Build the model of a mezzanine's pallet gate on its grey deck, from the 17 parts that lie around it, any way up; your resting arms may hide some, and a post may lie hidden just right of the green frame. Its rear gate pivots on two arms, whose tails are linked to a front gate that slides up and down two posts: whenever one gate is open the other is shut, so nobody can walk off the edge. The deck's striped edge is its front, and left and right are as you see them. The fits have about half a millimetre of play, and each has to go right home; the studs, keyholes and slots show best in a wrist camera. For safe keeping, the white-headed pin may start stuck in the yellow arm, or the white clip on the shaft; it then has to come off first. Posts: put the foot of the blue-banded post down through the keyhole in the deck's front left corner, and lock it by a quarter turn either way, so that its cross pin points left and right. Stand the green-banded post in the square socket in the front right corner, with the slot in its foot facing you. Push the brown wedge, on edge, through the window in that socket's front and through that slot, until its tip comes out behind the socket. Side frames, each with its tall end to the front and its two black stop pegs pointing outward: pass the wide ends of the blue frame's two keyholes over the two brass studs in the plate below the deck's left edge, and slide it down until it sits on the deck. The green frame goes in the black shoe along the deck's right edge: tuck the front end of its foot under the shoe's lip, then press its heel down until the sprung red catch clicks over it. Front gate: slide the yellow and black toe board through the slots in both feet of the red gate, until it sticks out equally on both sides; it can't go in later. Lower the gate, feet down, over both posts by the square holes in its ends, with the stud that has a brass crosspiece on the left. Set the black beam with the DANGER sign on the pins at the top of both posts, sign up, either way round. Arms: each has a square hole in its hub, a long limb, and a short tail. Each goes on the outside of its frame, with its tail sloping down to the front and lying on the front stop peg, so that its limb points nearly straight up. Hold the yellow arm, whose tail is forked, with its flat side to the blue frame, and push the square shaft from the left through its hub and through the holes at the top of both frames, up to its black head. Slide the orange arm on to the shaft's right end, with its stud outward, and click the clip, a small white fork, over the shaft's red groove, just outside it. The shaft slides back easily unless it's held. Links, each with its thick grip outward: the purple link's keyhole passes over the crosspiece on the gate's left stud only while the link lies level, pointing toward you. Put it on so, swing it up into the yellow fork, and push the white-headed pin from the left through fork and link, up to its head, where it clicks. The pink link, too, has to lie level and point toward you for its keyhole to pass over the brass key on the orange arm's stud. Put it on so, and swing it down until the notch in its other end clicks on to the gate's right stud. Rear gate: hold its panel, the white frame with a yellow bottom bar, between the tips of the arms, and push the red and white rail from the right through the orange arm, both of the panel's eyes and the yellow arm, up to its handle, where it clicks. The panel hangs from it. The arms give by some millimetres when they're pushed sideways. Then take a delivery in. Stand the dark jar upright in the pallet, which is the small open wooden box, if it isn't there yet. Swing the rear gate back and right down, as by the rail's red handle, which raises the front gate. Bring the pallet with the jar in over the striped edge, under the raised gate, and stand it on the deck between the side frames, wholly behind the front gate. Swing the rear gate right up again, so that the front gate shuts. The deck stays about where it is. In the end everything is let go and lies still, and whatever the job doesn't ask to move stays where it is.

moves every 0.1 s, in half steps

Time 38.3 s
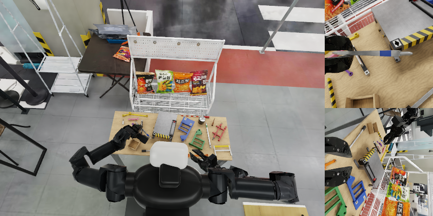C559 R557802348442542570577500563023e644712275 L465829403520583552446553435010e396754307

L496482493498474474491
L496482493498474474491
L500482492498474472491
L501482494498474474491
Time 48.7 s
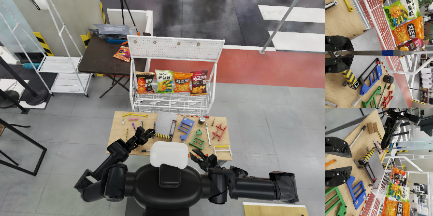C559 R557802348442542570577500563023e644712275 L494817393562548562570500429010e405771283

L500500502500532502491
L500500500500532500491e489486533
L500500502500532500491e493490534
L500500502500532500491
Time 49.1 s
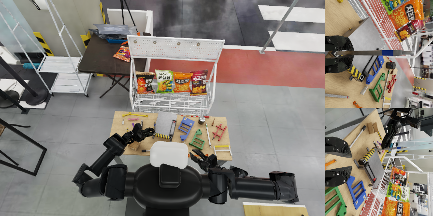C559 R557802348442542570577500563023e644712275 L493817393575548545552500414010e403768291

L500500502502534502491
L500500502502534502491
L500500502500532502491
L500500502500532500491
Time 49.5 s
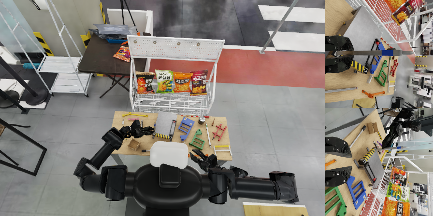C559 R557802348442542570577500563023e644712275 L493817392583548529532500405010e403766298

L500500502500534500491
L500500502500532502491
L500500502502532502491
L500500502502534500491
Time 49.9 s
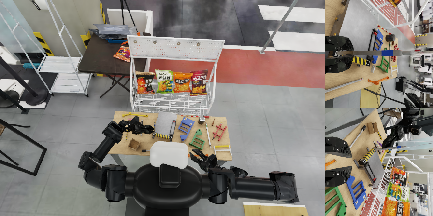C559 R557802348442542570577500563023e644712275 L493817392587548508509501400010e407765308

L501500504500534500491
L501500504500532502491
L500500502500532502491
L500500502500532502491
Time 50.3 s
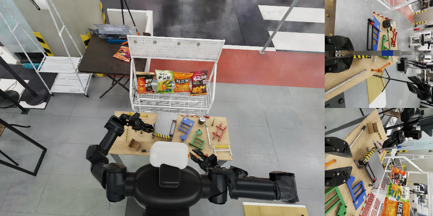C559 R557802348442542570577500563023e644712275 L493817392587548487485501401010e415765320

L501500504500520500491
L501500504500506500491
hold
hold
